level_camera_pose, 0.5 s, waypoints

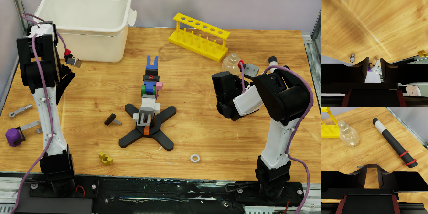R 282 1143 1010, 48 39 79, 86 -1 -52, 30. L -366 1138 994, 6 98 -17, 87 -13 -48, 38. Camera 1199, 0 77 64, 100 0 0
R570786503548539579586499448030 L409785498506598483587487452038

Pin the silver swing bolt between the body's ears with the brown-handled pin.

R571785503549537579585500447000 L395782499487598488565500424038
